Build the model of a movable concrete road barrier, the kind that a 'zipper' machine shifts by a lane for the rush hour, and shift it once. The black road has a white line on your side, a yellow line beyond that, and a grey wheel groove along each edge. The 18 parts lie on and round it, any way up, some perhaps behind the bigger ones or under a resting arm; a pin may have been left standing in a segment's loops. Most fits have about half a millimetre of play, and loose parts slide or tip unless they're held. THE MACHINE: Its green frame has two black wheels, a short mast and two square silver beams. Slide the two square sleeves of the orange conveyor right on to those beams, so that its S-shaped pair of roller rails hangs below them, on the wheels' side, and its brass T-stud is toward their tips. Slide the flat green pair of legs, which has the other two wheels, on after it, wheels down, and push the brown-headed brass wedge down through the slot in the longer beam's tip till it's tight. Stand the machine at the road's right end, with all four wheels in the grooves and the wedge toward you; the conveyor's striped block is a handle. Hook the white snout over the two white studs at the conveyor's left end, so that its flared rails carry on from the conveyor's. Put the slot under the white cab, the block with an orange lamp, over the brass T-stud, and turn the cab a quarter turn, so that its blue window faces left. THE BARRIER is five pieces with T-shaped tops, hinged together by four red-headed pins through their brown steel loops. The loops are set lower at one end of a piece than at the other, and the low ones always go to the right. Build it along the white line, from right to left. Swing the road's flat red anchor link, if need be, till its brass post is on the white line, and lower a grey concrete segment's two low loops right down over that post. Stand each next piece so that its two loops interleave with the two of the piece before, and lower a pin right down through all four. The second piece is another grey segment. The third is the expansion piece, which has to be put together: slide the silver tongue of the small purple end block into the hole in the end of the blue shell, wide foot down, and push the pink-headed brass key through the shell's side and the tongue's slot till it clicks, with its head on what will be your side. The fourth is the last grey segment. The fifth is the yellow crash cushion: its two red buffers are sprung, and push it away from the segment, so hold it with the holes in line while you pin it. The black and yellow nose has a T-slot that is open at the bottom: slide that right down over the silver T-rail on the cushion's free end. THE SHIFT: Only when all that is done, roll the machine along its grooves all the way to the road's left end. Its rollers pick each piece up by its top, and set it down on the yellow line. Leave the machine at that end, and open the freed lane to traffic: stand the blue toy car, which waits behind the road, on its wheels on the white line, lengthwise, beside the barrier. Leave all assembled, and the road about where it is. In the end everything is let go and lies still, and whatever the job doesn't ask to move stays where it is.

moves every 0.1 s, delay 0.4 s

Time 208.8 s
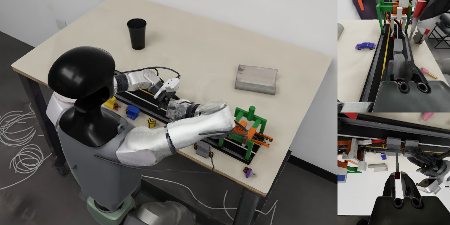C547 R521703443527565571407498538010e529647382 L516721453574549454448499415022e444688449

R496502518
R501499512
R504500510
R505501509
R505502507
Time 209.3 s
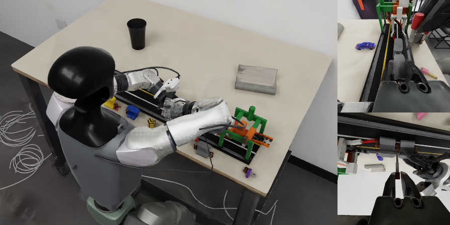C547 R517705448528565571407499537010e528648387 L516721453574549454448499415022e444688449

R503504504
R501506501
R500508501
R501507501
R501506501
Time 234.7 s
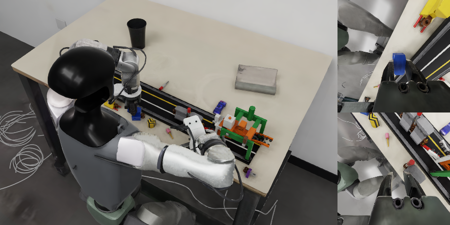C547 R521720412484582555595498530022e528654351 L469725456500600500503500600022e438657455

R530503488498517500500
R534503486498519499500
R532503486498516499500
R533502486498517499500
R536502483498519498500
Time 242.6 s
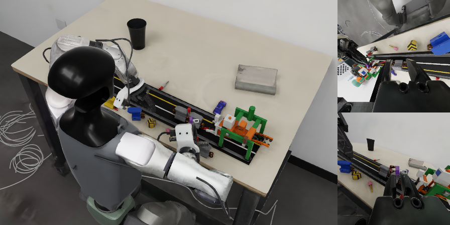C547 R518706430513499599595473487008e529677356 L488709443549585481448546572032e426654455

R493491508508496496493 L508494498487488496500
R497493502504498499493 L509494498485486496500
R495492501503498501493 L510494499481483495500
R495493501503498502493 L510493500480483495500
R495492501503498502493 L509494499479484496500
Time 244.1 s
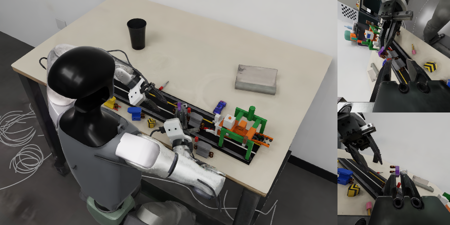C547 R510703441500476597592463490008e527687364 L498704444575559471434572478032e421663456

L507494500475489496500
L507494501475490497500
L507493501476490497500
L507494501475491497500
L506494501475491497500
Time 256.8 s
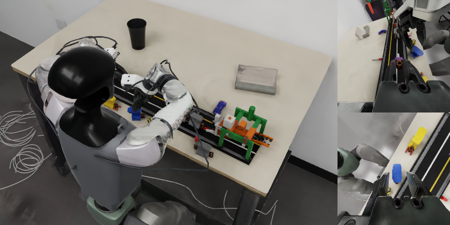C547 R470718456449586503503499600037e507665413 L465704478579553469451524416016e409673452

R499505500
R498509500
R498511500
R499512500
R499511500
R500511500
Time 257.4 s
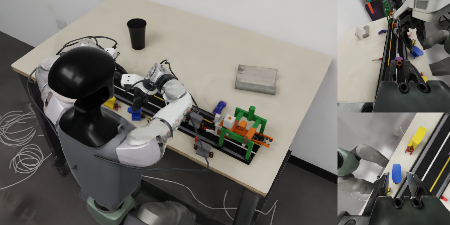C547 R470718456449586503503499600037e506665413 L465704478579553469451524416016e409673452

R500511500
R500510500
R500507500
R501505499
R501504499
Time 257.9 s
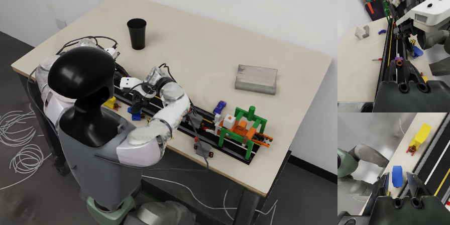C547 R469722456448586502503499600037e505667414 L465704478579553469451524416016e409673452

R501503499
R501503499500500499463
R501503499500500499463
R501503499500500499477
R501502499500500499479
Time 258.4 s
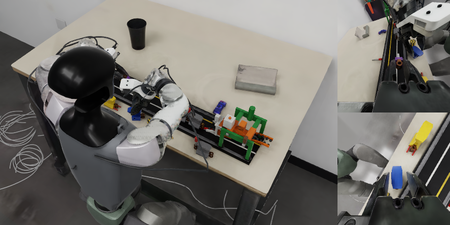C547 R469723457448586503504499600037e505668414 L465704478579553469451524416016e409673452

R501502499500500499479
R501502499500500499479
R501502499
R501502499
R501502499
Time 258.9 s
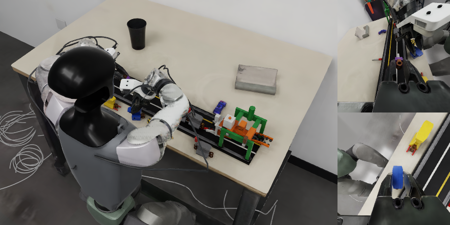C547 R469723457449586503503498600022e505668414 L465704478579553469451524416016e409673452

R501502499
R501502499
R501502499
R501502499
R501502499
R501502499
R501502499
R501502499
R501502499
R501502499
R503489499501502500490
R505476500502503501490
R510470500508506504490
R510469502513508508490
R514472500516510509490
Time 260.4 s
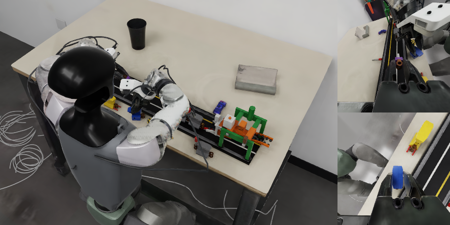C547 R469723456450586504504498600022e507667413 L465704478579553469451524416016e409673452

R511473499517510510490
R512473499518510510490 L499505494505502496490
R511472500518510509490 L498509487510504492490
R510472501517509509490 L507506478511499494490
R508473502515507508490 L516498475509495498490
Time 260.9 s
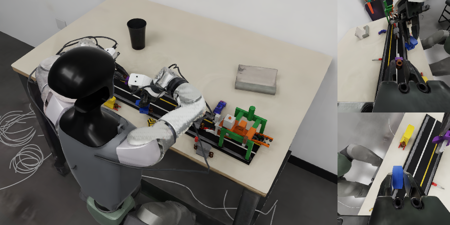C547 R478713457447581525518481597022e518662405 L465704478579553469451524416016e408673451

R506476502513505507490 L519497473506493501490
R502482502509503505490 L514502480502496501490
R498487502506501504490 L510501484502497501490
R496491502503500503490 L508499487501497502490
R497492502502500502490 L507498487501497503490
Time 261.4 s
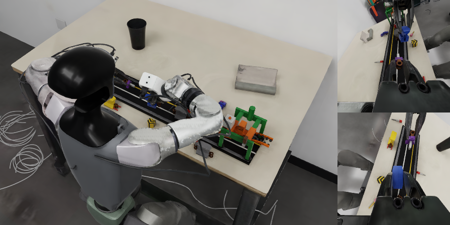C547 R485706456446568549534464587022e527661394 L468704471583551480457537417016e402670448

R498492502 L507499488
R498492502 L505500490501498502490
R498493502 L504500491
R499496502 L504499492501498501490
R500497501 L504499492
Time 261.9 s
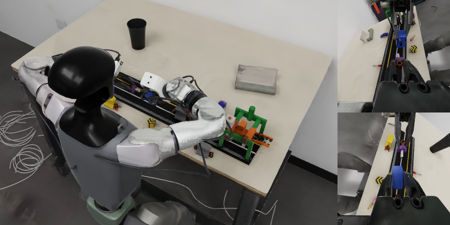C547 R485704456445566552535462586022e528661392 L472703466583553484461537416016e400666446

L503499493501499501490
L502500495
L501500498
hold
hold
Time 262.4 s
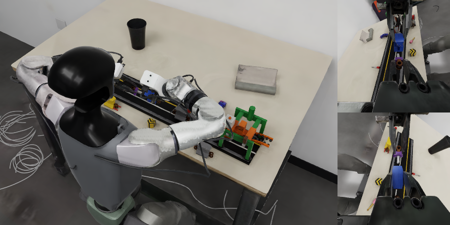C547 R485703457445564553536461585022e528661392 L474703462583554487463536415016e399665445

hold
L503501498
L506502497
L507502497500500499490
L508501498
L508501498
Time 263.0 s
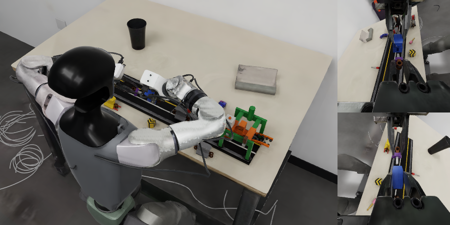C547 R485702457445564553536461585022e528661392 L475703462583554487463536414016e399665446

L508502497499501499490
L505501498
L503500499
hold
hold
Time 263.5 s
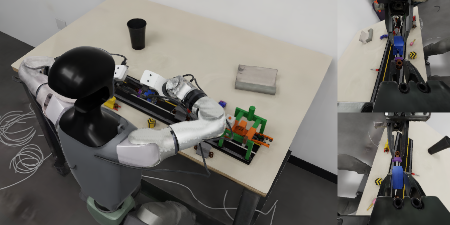C547 R485702457445564553536461585022e528661392 L478704461584553487463536414016e400666447

L502501500
L504501500
L505501500
L505502500
L506502500
R498500500 L506501499
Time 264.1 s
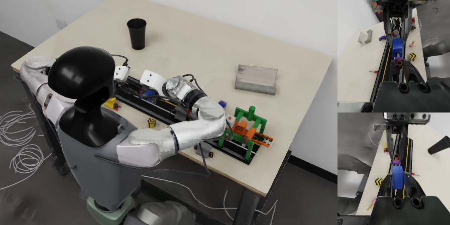C547 R485702457445564553536461585022e528661392 L479704460584552485463535414016e401667447

R496499500 L505501499
R495499500 L503500499
hold
hold
hold
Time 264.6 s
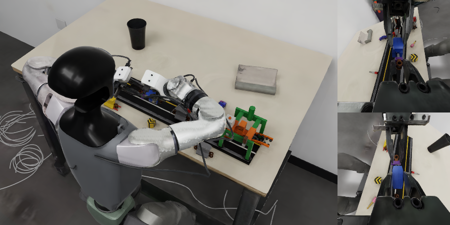C547 R485702457445564553536461585022e528661392 L481704460584553486463536414016e402668448

hold
L503501499501500499490
L505501498
L507501498
L507502498
L504501498
hold
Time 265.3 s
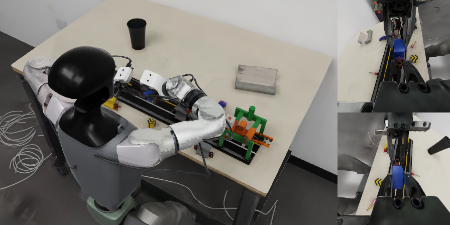C547 R485702457445564553536461585022e528661392 L482705460584552486463537414016e403668448

hold
hold
hold
L500500500501500500514
L500500500501500500512
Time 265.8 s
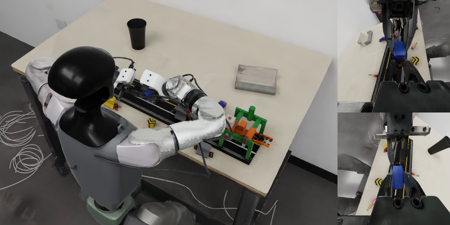C547 R485702457445564553535461585022e528661392 L484705459584552486464537414016e404669449

L500500500501500500510
hold
hold
hold
L489493502
L478487503
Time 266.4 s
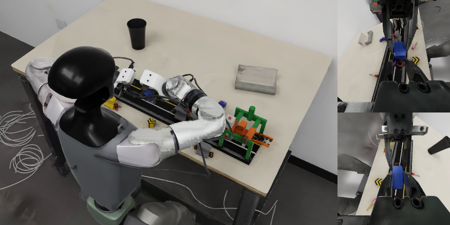C547 R485702457444564553535461585022e529661391 L484705459584552487464538415027e403668448

R514498493507502503490 L476485493501505499500
R527495487513505506490 L482487480502510497500
R524494488513504505490 L491492480502509497500
R520490489515502505490 L498499474505512496500
R523489487517502506490 L503505466507515496500
R524491489513503504490 L503505472506512496500
R519489491514502504490 L507510471506511496500
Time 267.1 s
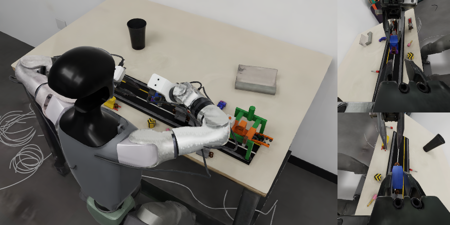C547 R493702453445557562543456579022e531663384 L475701457584552484459541418027e398664445

R521489490514503505490 L513515470508510495500
R525492489513504504490 L513516469508510495500
R523490489514504504490 L518521476507505497500
R521490489515504504490 L522525483506501499500
R524491487514504504490 L526529485506499501500
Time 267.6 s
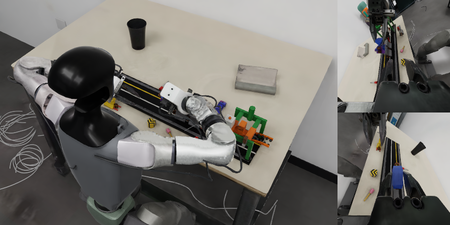C547 R502699449445539574551446567022e533666373 L478703445584548475449552432027e399666445

R523490487515504504490 L526532493504498507500
R523490485515505504490 L527533498502498511500
R521491485514505504490 L524531503501497513500
R520491483516506504490 L520530507499499517500
R518491483517507504490 L516526508498501519500
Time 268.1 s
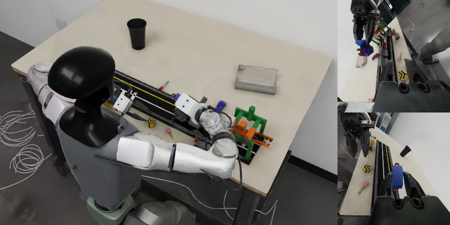C547 R512696444448519583559437551022e533669366 L488712436584549475447560440027e407674450

R512494486513505503490 L511519506497501516500
R509494487513505502490e495514491 L507515505496502515500e521505502
R507496486512505503490e494515490 L505511504495503515500e520504501
R507496486512505503490 L508506504496504513500
R504495491508503501490 L505502504497502508500
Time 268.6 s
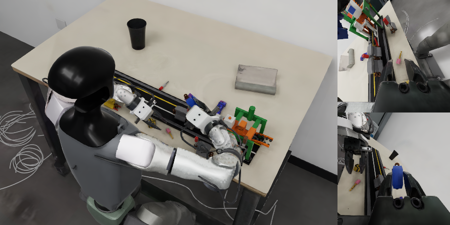C547 R520693438456497590566432531022e531674361 L498722438572565475435549441027e421680454

R501498495504501500490 L504501503496504510500
R500501497 L504500503495506514500
R500503497 L505498503494509518500
R499503498 L501498503493509520500
R499503498 L499496503492509520500
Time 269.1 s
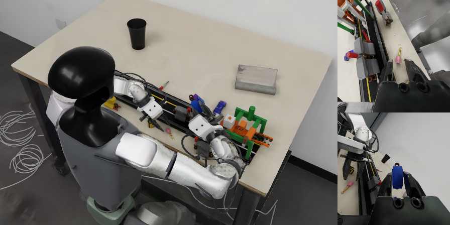C547 R522691435461483591570430517022e530679359 L500726440557576469425533443027e430680454

R499503498 L498494503492509520500
R500502498 L498496502494506513500
R500502499 L499497502497502506500
L498499501
L500498498
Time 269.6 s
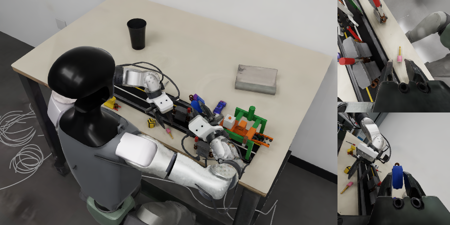C547 R522691434461483591570430516022e530679359 L501725440529585456411506454027e441677454

L501498498
L501498498
L501498499
hold
hold
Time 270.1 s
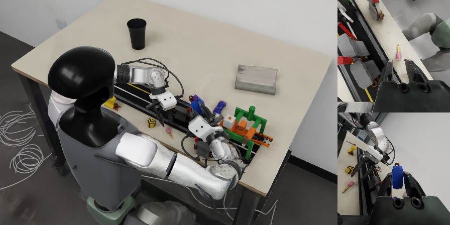C547 R522691434461483591570430517022e530679359 L501725441524586454411500455027e445677453

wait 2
L501505498
L501509496
L501511496
L500512498
L500511499
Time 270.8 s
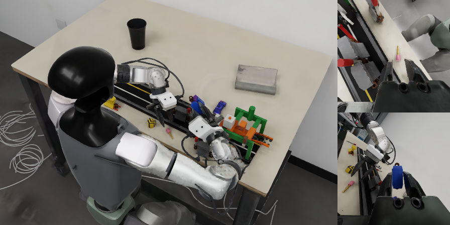C547 R522692434461483591570430517022e530679359 L501724441523585453410500456027e445677453

L500511499
L500511500
L500511500
L499508501
L499505501
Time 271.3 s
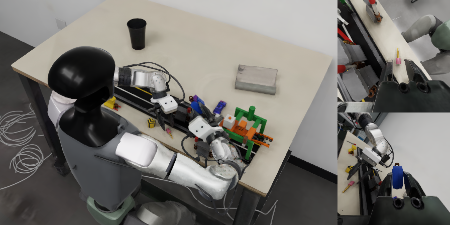C547 R522692434461483591570430517022e530679359 L502728438523584452410500456027e446678452

L498504501
L498504501
L498504501500500500474
L498504502500499501474
L499502502500500500487
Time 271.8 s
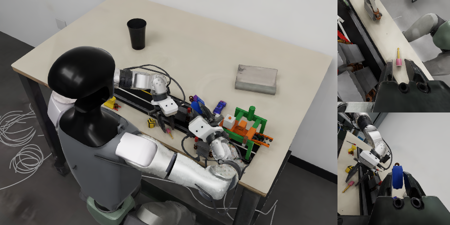C547 R522692434461483591570430517022e530679359 L502729438523585452410500456027e447679451

L499502501501500501490
L499502501501499501490
L499502501500499501490
hold
L499501501
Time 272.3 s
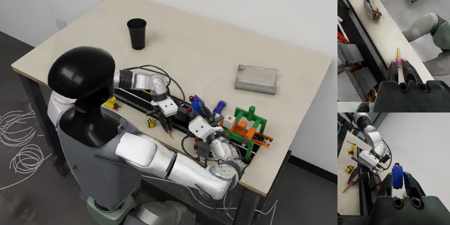C547 R522692434461483591570430517022e530679359 L502730438524584452410500456011e447680451

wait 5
L500491501498497497490
L500481501497495495490
L501480499492491490490
L506482493488490484490
L507487494487488481490
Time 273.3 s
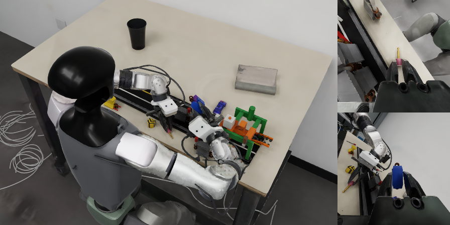C547 R522692434461483591570430517022e530679359 L502730439524585453411500455011e445680452

L509486495487487480490
L509484496488487480490
L509483497488486480490
R487500508 L507483498490487482490
R474499516 L507482498491488483490
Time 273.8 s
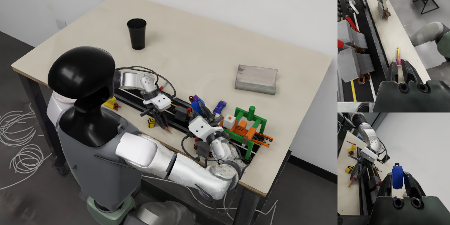C547 R522692434461483591570430517022e530679359 L499729441545574451423505437011e435683453

R466501520 L507481499493490485490
R464500521 L504479500493490485490
R464500522 L501477502493489485490
R465499521 L499477503494489486490
R465500521 L495467506492490487490
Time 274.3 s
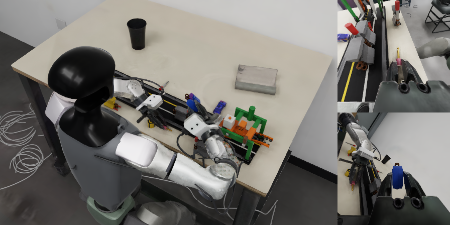C547 R516692438462483591571431517022e530680360 L499728442568558455440509420011e424688452

R464501520 L490458508491491487490
R465501520 L487453510490491487490
R478501512 L490455507489490484490
R489501505e496508503 L494459505489489483490
R497501500e497505498 L499466503492492484490
